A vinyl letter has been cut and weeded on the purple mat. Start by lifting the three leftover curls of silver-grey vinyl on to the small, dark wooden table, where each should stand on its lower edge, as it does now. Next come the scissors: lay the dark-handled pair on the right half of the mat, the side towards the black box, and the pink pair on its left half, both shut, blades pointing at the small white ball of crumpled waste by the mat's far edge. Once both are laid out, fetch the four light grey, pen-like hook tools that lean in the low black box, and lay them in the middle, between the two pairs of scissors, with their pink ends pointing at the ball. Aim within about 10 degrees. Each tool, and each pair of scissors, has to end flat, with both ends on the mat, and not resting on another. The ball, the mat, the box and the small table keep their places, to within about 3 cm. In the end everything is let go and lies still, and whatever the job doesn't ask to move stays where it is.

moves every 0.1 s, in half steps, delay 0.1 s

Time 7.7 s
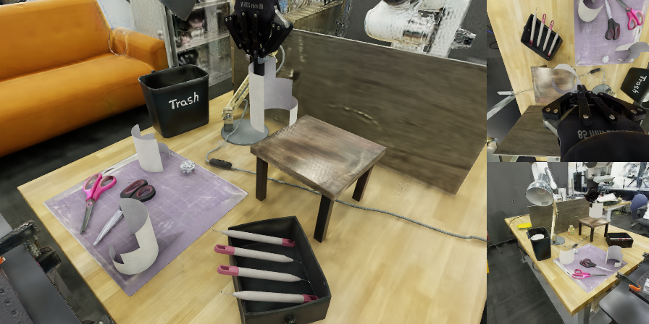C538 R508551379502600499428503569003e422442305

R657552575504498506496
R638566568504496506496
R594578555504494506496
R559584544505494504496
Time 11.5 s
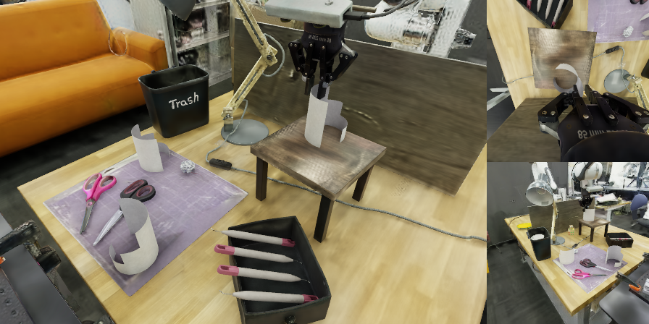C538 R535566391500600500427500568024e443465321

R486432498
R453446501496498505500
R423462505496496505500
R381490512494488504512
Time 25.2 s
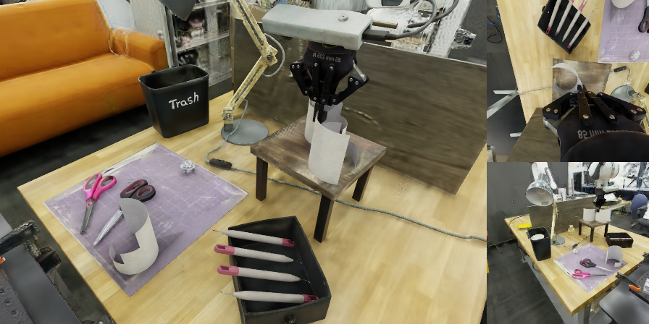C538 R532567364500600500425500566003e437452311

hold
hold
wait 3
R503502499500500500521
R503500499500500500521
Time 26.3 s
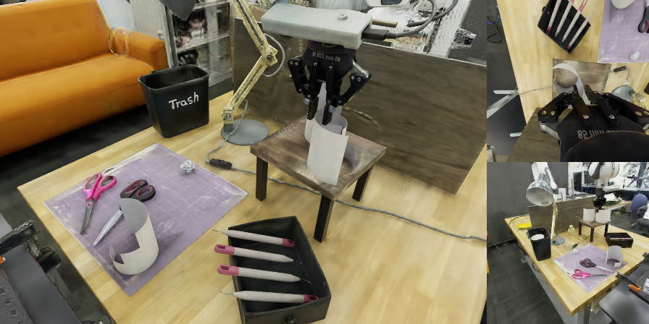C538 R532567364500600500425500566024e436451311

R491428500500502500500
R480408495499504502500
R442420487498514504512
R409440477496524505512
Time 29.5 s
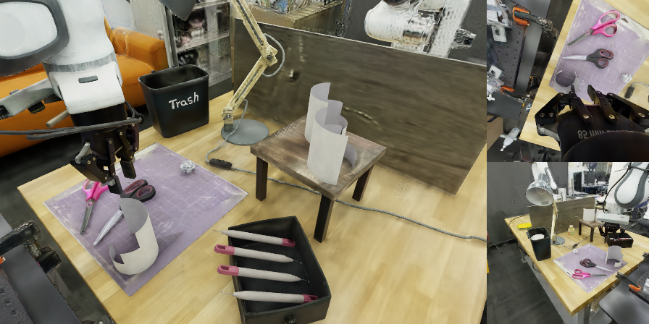C538 R445589347500600501528499596036e406433290

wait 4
R499528502
R499556502498502499500
R501576503
R501592503
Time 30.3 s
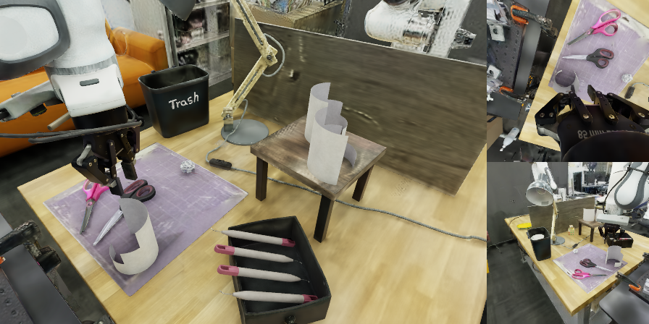C538 R445591347500600501528499596036e407433293

R504586502
R507574503
R510552502
R512532503
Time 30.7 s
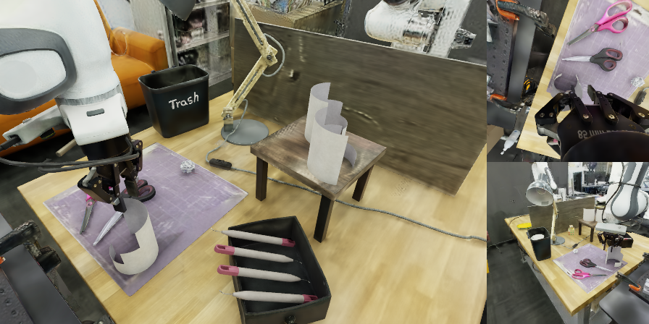C538 R444601347500600500530500596036e412438304

R510518502
R508510501
R506506501503498499464
R506506501502498501464
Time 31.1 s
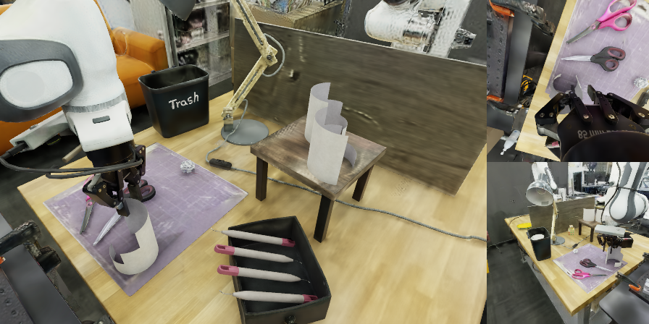C538 R444603348500600500530501596034e414439307

R505506498502500501467
R503506497500500500478
R503504499500500500488
hold
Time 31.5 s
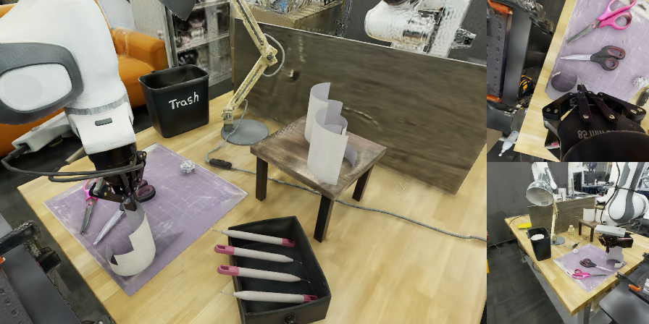C538 R445604348500600500529500596003e414440307

R500482500
R500460500
R513420506500494500497
R524382511500486500497
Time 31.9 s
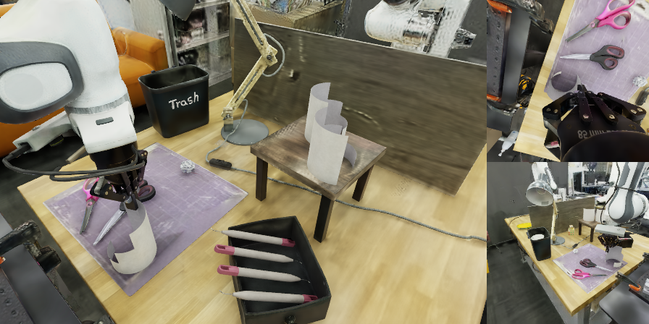C538 R446603348500600501529499596003e414439306

R538366519499476502497
R549364522499468502497
R546386519499468502497
R544412513497470501497
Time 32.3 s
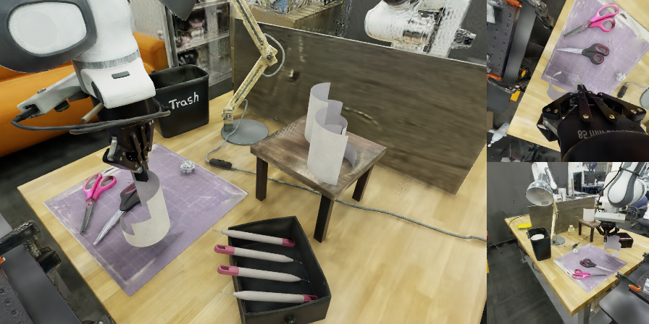C538 R453587353500600502517498598003e409434295

R526446501496480500497
R513470490493488501497
R502484486493494501497
R499488482493496501497
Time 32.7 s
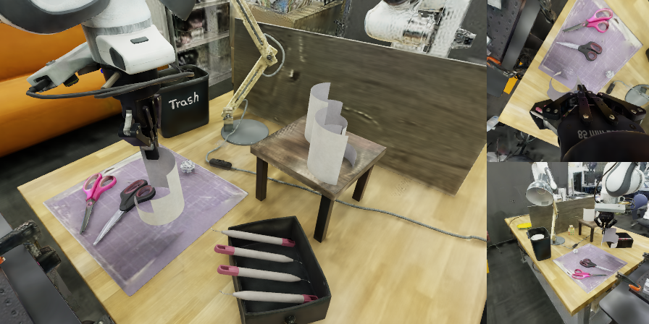C538 R458580356500600503508497600003e407433290

R498488484495498502497
R500488485495498502497
R501488487
R499488493
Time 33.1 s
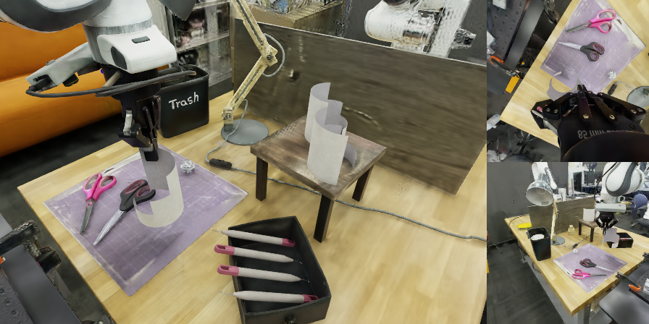C538 R458580354500600501507499600003e407432289

R497490497
R496494498
R496498500
R496502500
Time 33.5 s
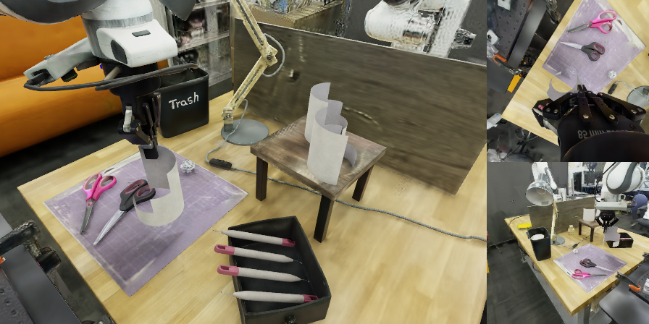C538 R458578354499600500506500600003e406432287

R496504500
R496504498
R496504498
R498504499
hold
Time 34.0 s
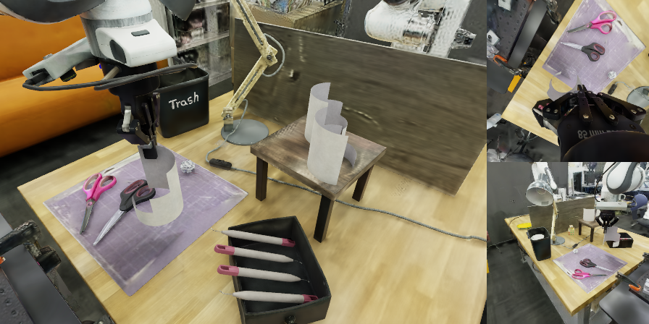C538 R458578354499600500506500600003e406432287

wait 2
R527488514501496498497
R551472527501490498497
R591452547501472498497
R621436558498454499497
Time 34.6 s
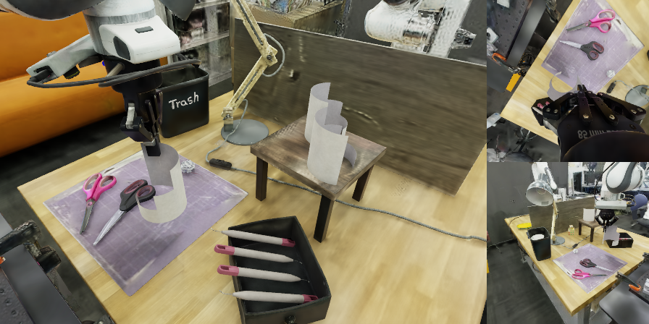C538 R460576355500600501504499600003e407432287

R643434568497442501497
R652438572497438503497
R654448577497436503497
R654458582496434505497
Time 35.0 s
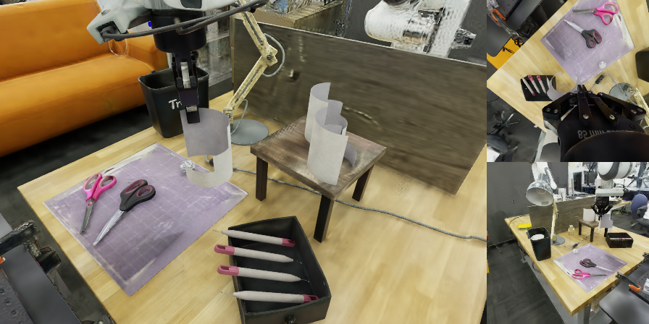C538 R479564363502600502477499597003e410433291

R644474580496438505497
R636486578496442505497
R614512568498456505497
R593530561498466505497
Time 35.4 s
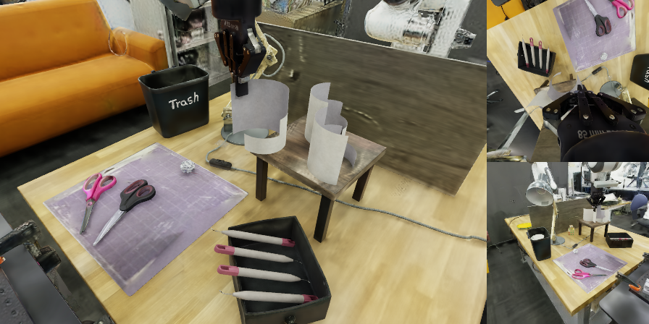C538 R499557372502600500450501587003e417438301

R562552547499478506497
R536564536499486506497
R518558528501492507497
R511546525504494506497
